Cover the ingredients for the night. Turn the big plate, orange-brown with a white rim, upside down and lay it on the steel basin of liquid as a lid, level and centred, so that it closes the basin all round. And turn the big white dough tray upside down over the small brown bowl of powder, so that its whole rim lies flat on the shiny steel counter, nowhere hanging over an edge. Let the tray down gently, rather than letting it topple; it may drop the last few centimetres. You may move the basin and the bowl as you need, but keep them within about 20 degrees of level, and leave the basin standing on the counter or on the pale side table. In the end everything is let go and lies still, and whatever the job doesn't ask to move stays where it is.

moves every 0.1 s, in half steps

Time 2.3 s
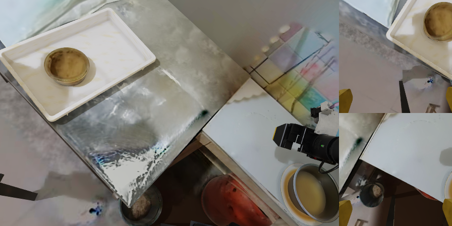C561 R618620295508589545598500481094 L401618337510589544598500478094

L510516508495494497500
L523532517490486494500
L538554530485476489500
L547568542482468486500
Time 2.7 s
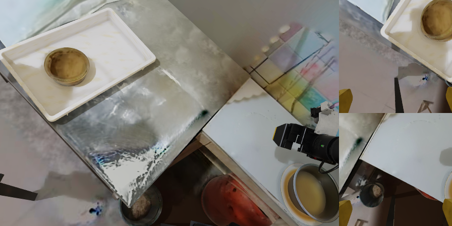C561 R618620295508589545598500481094 L405624338511592538598495483094

L555580549480458484483
L562586553479452482483
L566590554481448482476
L568590554481444482485
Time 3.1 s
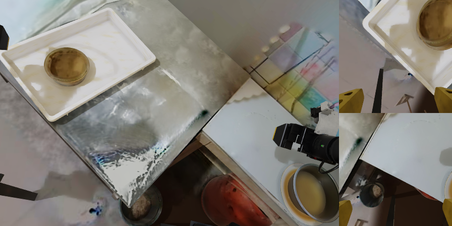C561 R618620295508589545598500481094 L414638344512595527599488500071

L570590551484444483478
L571590549484444483485
L572594545484444483477
L574596542482444484485
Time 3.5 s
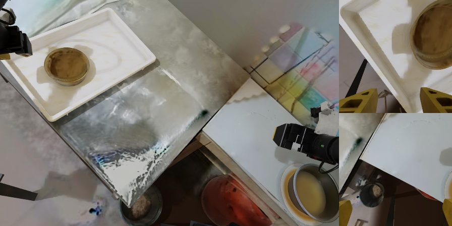C561 R618620295509589545598500481094 L427655351512598518594483529039

L566590536484446485491
L559584531484450485500
L542568521487458487500
L529558518489464488500
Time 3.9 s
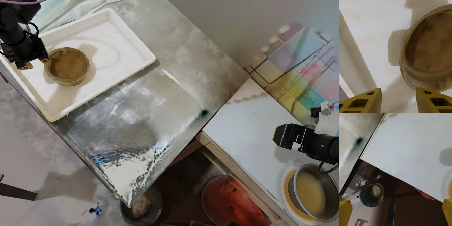C561 R618620295509589545598500481094 L434667355514598513586481548034

L518544508492474492500
L513532503492482494500
L508520500495490497500
L508512498496494499500
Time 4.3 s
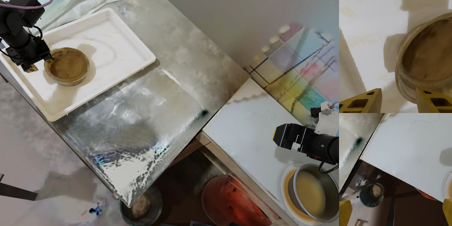C561 R618620295509589545598500481094 L436672356516598512579480557034

L505510495496496499500
L503512493494498501500
L503512493
L502512491
L502510491
L502510491
L502510491
L502510491
L502510491
L502510491
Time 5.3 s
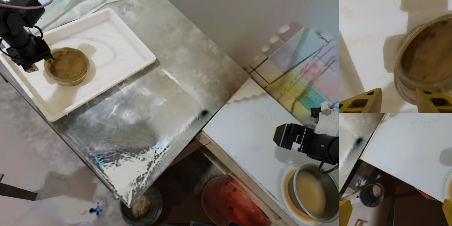C561 R618620295509589545598500481094 L436672357516598513579479558034

L503510493
L501506494
L499504494
L499500494
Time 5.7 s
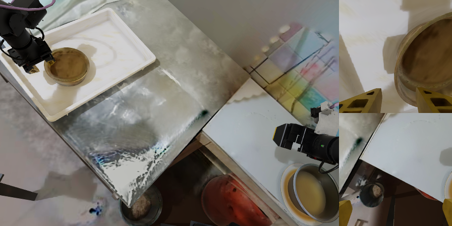C561 R618620295509589545598500481094 L436673356516598511579480559034

L499500496
L499500496
L499500496
L499500494
L499500496
L499500496
L499500496
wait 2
L501510498
L504520499
L508536500
L509548504
L510546508
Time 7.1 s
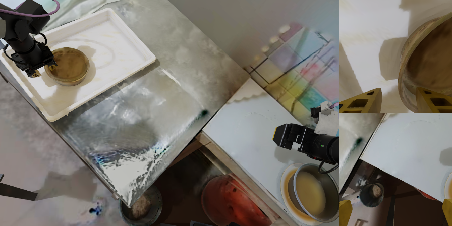C561 R618620295509589545598500481094 L437678355515598509579482559034

L509538512
L508522515505498497500
L507512513505498497500
L504506509
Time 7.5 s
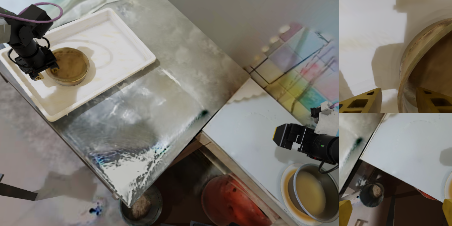C561 R618620295509589545598500481094 L438683356515598509579482559034

L504504507
L501504504
L501504504
L500504502
L500504502
L500504502
L500504502
L500504502
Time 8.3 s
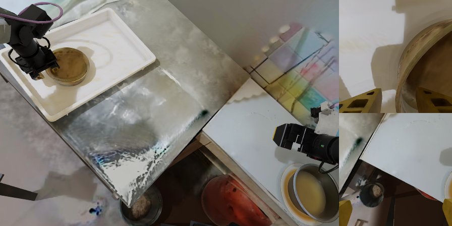C561 R618620295509589545598500481094 L438683356516598510578481559034

L500504502
hold
hold
hold
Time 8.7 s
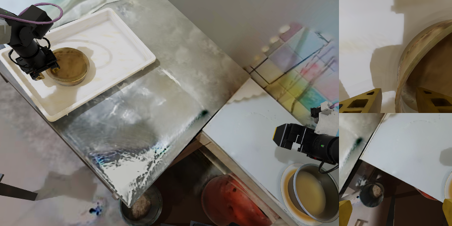C561 R618620295509589545598500481094 L438683357516598510578481559034

hold
hold
L500500500500500500466
L500500500500500500466
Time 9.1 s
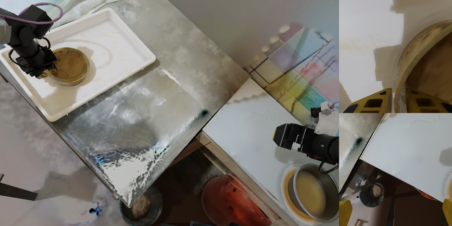C561 R618620295509589545598500481094 L439683357517598511578479559008

L500500500500500500487
L492502494
L492504492497502505500
L492504492
L495490497501502504497
L498476500502502501497
L506454507506504499497
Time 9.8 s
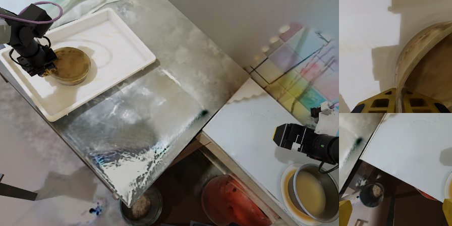C561 R618620295509589545598500481094 L439683358518598512577478559004

L515434513509506496497
L534408513509508496497
L552388510509510496497
L574378509513512493497
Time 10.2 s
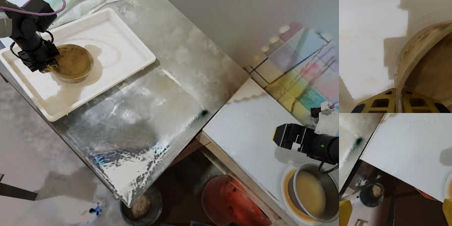C561 R618620295509589545598500481094 L444674358518598511580479557004

L584388501511510493497
L587410486505508495497
L589428477501508498497
L592442472501506498497
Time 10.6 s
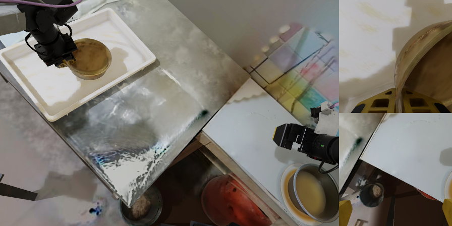C561 R618620295509589545598500481094 L458663356521597512583476550004

L592448470501506498497
L594452470503506497497
L596454471505504497497
L596462473507504494497
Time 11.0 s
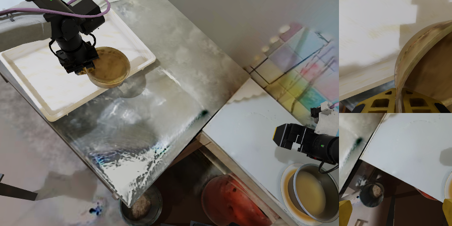C561 R618620295509589545598500481094 L472660350520598509586478546004

L596466473507504494497
L597474475507504494497
L600480478507504494497
L600490480507504494497
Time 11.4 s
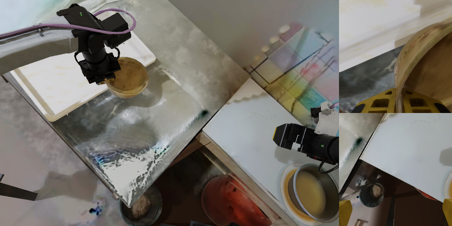C561 R618620295509589545598500481094 L490660343521598507589478541004

L599498483507504494497
L592512490507504494497
L585524496507502494497
L569532504506502492497
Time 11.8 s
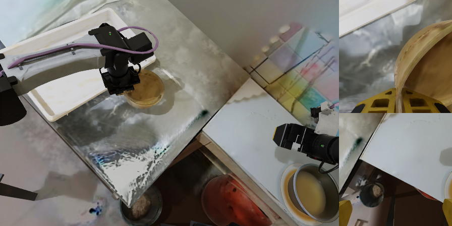C561 R618620295509589545598500481094 L503667340520598506590479537004

L554534512508500492497
L539524517510500491497
L534516523511500487497
L528518522511500487497
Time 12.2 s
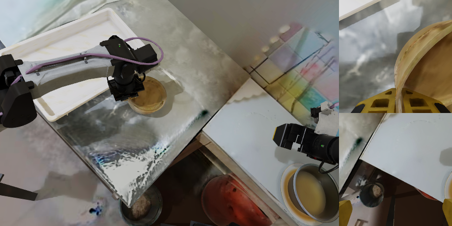C561 R618620295509589545598500481094 L507676340519598505591480537004

L523522517510500489497
L521516518510500489497
L523508519511500487497
L521500518510500489497
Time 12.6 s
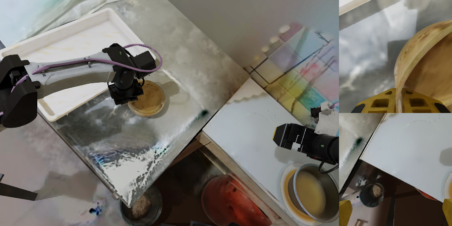C561 R618620295509589545598500481094 L509684341520598506591479536004

L508502508505500497497
L494500501
L487506497499500506497
L485510495500500508497
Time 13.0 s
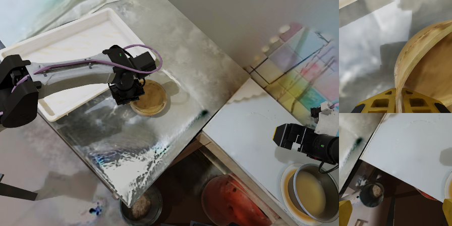C561 R618620295509589545598500481094 L510685341523597508590476536004

L480510492498500511497
L480510492498500511497
L480510492498500511497
L480510492498500511530
L480510492498500511530
L484506493498500509521
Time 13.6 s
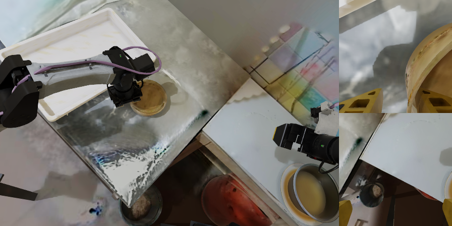C561 R618620295509589545598500481094 L507687340518598506591481537032

hold
L505494503
L505494503
L505494503
L505494503
L505496503
L503496503
L505496503
L505496503
L505496503
L505496503
L505494503
L505494503
L505496503
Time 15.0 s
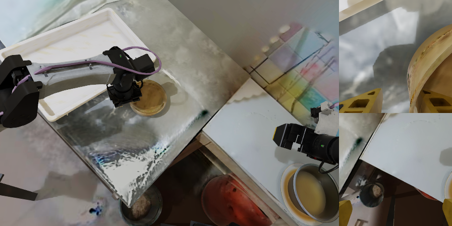C561 R618620295509589545598500481094 L507687340517598506591482537032

L505496503
L505496505
L512490505
L516486508
L518472508
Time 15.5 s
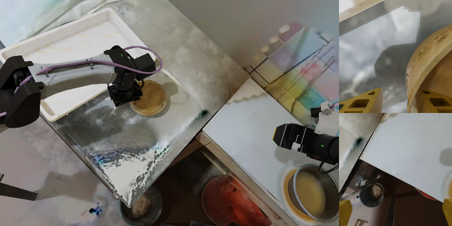C561 R618620295509589545598500481094 L507686341516598506591483537032

L516460507
L509444502
L501436498
L497452497506510501500
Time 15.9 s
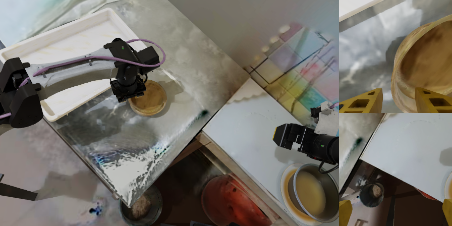C561 R618620295509589545598500481094 L509679342518598507591481536032

L499472496511522504500
L490486502516538508500
L485484508521550509500
L472478519525560511500
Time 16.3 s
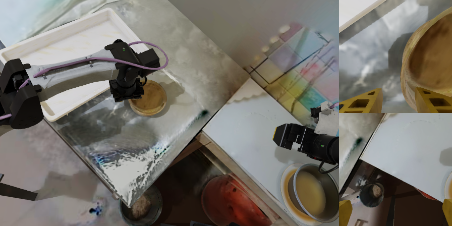C561 R618620295509589545598500481094 L507679341512599508596486524032

L468464530531566509500
L469442542534572504508
L470442548536574506508
L471442558538574505508
